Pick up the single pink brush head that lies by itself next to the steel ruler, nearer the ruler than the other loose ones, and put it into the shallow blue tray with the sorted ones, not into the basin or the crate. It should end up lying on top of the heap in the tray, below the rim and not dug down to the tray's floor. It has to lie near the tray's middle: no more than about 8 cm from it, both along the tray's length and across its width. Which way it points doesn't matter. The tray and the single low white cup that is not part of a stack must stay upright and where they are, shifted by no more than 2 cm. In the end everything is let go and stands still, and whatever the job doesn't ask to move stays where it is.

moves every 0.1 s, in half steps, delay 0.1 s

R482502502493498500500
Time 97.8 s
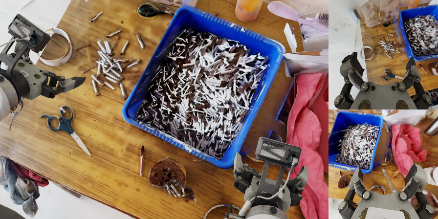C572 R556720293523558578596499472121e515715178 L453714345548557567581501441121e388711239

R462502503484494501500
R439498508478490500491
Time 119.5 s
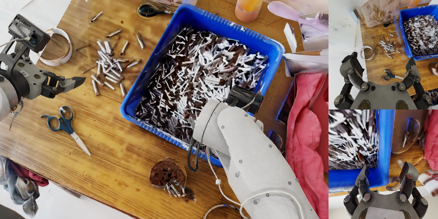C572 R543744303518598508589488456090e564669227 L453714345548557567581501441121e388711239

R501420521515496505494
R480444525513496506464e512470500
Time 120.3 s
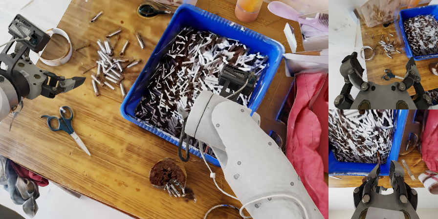C572 R535733310514597520591496458022e563669228 L453714345548557567581501441121e388711239

R481508507
R490510504
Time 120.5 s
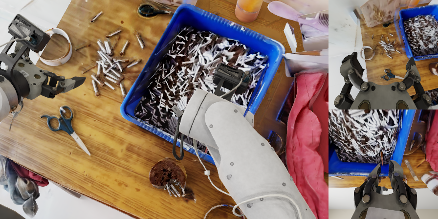C572 R533734311513597521591497459022e562671229 L453714345548557567581501441121e388711239

R498512504
R498514504
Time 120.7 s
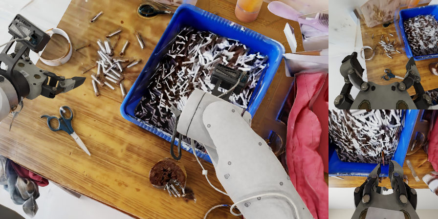C572 R532735311513597521591497459021e561672229 L453714345548557567581501441121e388711239

R498512504
R497512502
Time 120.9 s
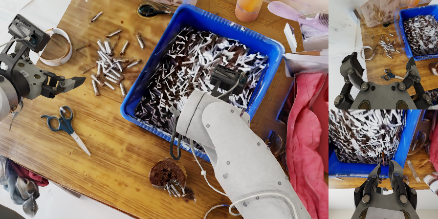C572 R532736311513597520591497458021e561672229 L453714345548557567581501441121e388711239

R499512503
R499508503
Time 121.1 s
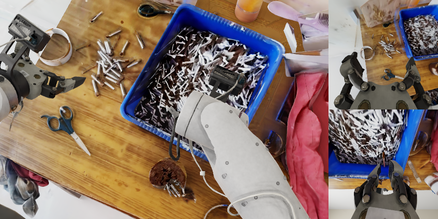C572 R531738311513597521591497459021e561673229 L453714345548557567581501441121e388711239

hold
hold
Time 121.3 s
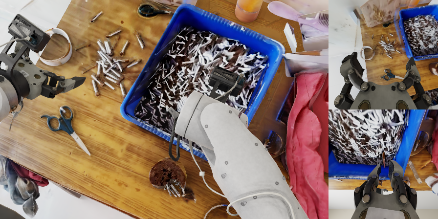C572 R531738311513597520591497459021e560673229 L453714345548557567581501441121e388711239

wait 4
R497522499501496497494
R496544498500492496494
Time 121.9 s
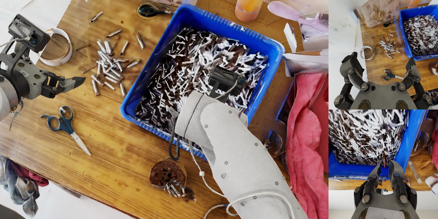C572 R531739312513597521591497459021e560674229 L453714345548557567581501441121e388711239

R495550492498494497500
R497544492
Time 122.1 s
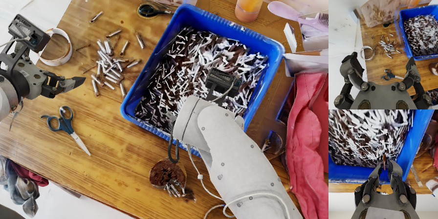C572 R531743312514597522592495461016e559676229 L453714345548557567581501441121e388711239

R497530495
R498522497
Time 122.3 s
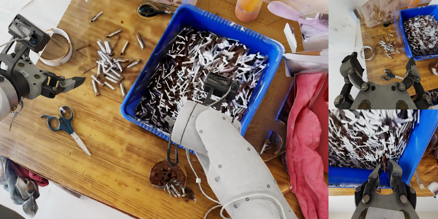C572 R531748311514597521592495462016e558678229 L453714345548557567581501441121e388711239

R499512498500498500494
R499508498500498500494
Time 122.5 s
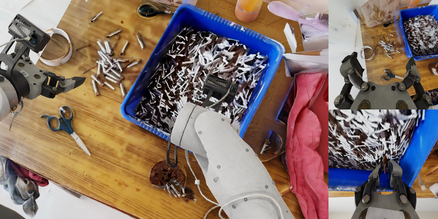C572 R531749311514597522592495462015e558678228 L453714345548557567581501441121e388711239

R500502500500500500487
R502500499500500500490
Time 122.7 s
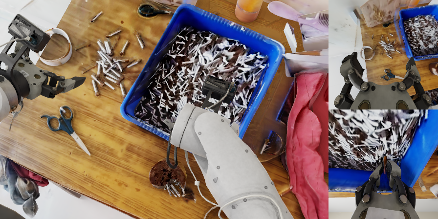C572 R530749311514597522593495463008e558679228 L453714345548557567581501441121e388711239

R502500499500500500495
R500500500500500500495
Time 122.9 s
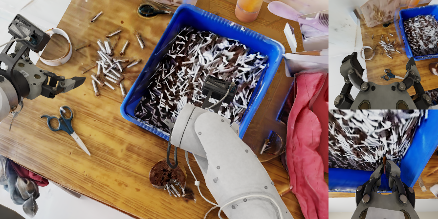C572 R531749311514597522593495463007e558679228 L453714345548557567581501441121e388711239

R500500500500500500495
R502484503
R503466505
R509448513
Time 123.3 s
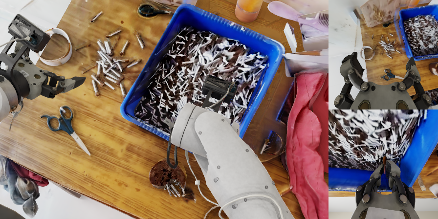C572 R531748311514597521593495463007e558678229 L453714345548557567581501441121e388711239

R513440520
R510460515
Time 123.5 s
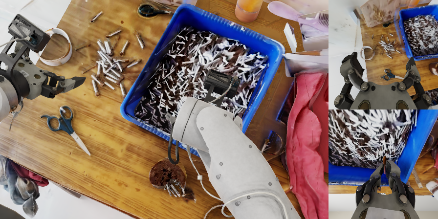C572 R531743313514597522593495463007e559675230 L453714345548557567581501441121e388711239

R504486507
hold
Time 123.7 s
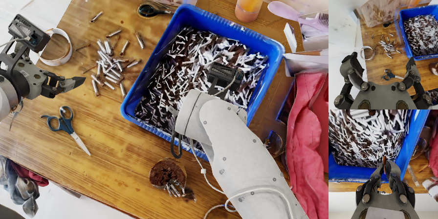C572 R532739314514596522593495463007e559673230 L453714345548557567581501441121e388711239

hold
R510492522496502505495
R521482548496504509495
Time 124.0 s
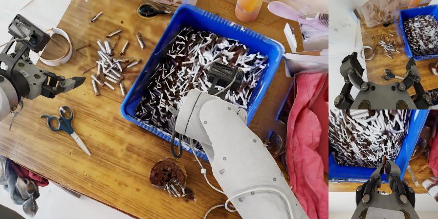C572 R533739315514597521593495463007e559673231 L453714345548557567581501441121e388711239

R530476569499506510495
R528480570498504511495
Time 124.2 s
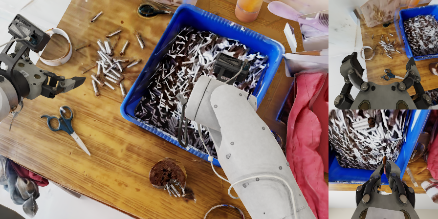C572 R536737322510598520592498461007e556671235 L453714345548557567581501441121e388711239

R524486563498504511495
R522492560499506510495
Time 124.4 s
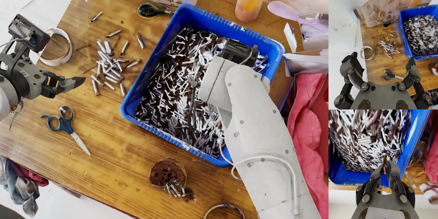C572 R538737326507598519592501461007e553670239 L453714345548557567581501441121e388711239

R517498553500506507495
R513500546499504506495
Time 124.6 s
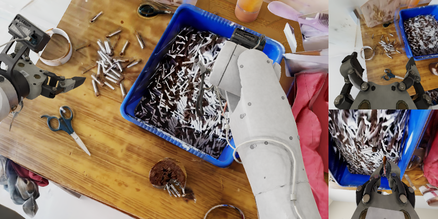C572 R541736332504598518591503459007e549668243 L453714345548557567581501441121e388711239

R506500536499502506495e459474536
R503504527
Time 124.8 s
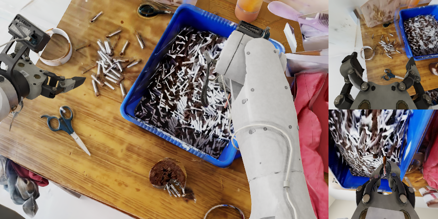C572 R542737336502598517591506459007e545667247 L453714345548557567581501441121e388711239

R508508521498502501495
R504510517
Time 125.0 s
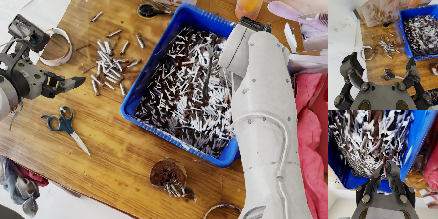C572 R543738338501599517591506458007e540664250 L453714345548557567581501441121e388711239

R500508514499502503495
R497506514
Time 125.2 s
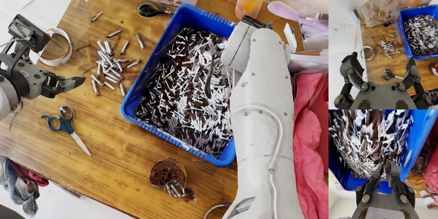C572 R543739340500599516590507458006e535663253 L453714345548557567581501441121e388711239

R498504511
R495504508
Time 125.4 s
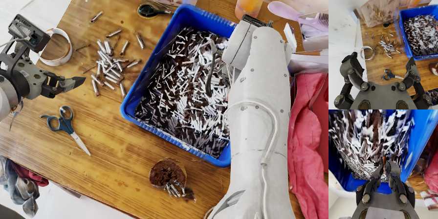C572 R544740340500599516590507458006e532662254 L453714345548557567581501441121e388711239

R494506506
R495506503
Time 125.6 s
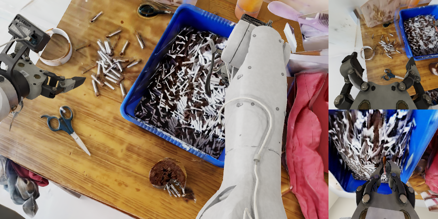C572 R543741341500599516590507458006e529662255 L453714345548557567581501441121e388711239

R497504502
R497502502
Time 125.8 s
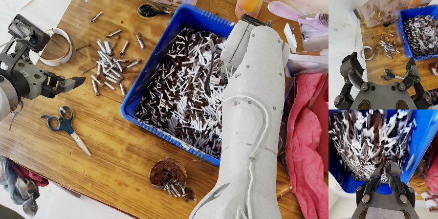C572 R543741341500599516590507458006e527661256 L453714345548557567581501441121e388711239

hold
hold
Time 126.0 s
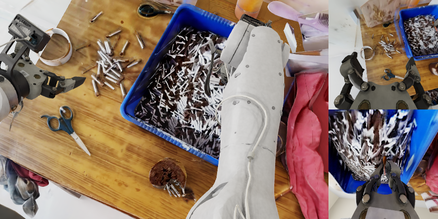C572 R543741341500599516590507457006e526661256 L453714345548557567581501441121e388711239

hold
hold
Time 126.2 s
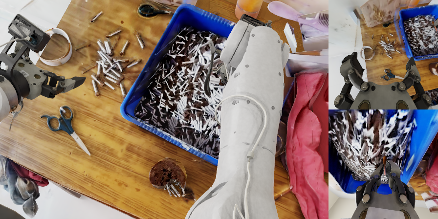C572 R543741341500599517590507457006e526661256 L453714345548557567581501441121e388711239

R498500501501500502514
R498500501501500502507
hold
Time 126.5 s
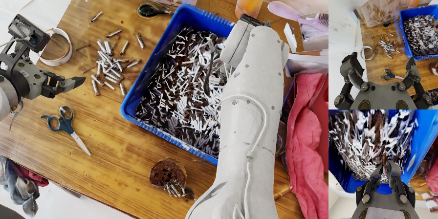C572 R543741342499599517590508458014e526661256 L453714345548557567581501441121e388711239

hold
hold
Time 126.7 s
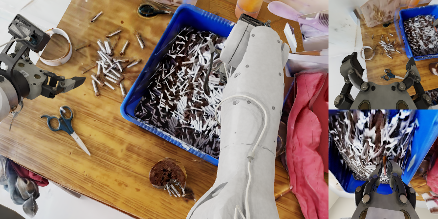C572 R543741342499599517590508458013e527661256 L453714345548557567581501441121e388711239

hold
Re492498503
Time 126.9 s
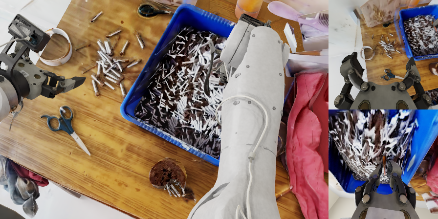C572 R543741341499599517590508458013e527661256 L453714345548557567581501441121e388711239

Re492498503
Re490496504
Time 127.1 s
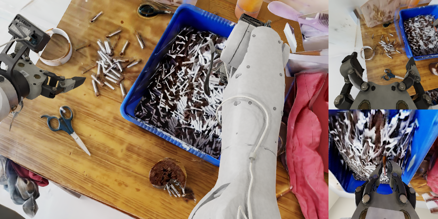C572 R543741342499599517590508458013e527661256 L453714345548557567581501441121e388711239

Re490496504
Re489496505
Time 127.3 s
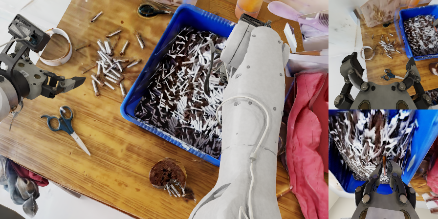C572 R543741342499598517590508457013e528661256 L453714345548557567581501441121e388711239

Re489496505
Re489496505
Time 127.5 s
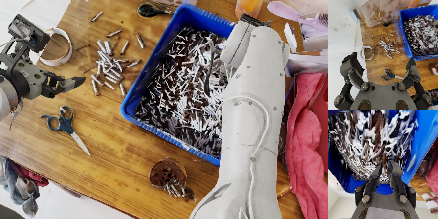C572 R543741342499599517590508458013e528662256 L453714345548557567581501441121e388711239

Re489496505
Re489496505
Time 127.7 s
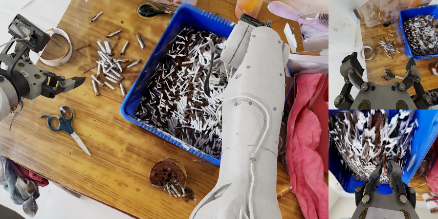C572 R543741341499599517590508458013e528662256 L453714345548557567581501441121e388711239

R501490497
R500482496
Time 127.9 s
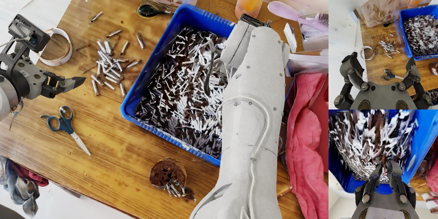C572 R542741341499599517590508457013e529662255 L453714345548557567581501441121e388711239

R504458491e562502475
R502436485
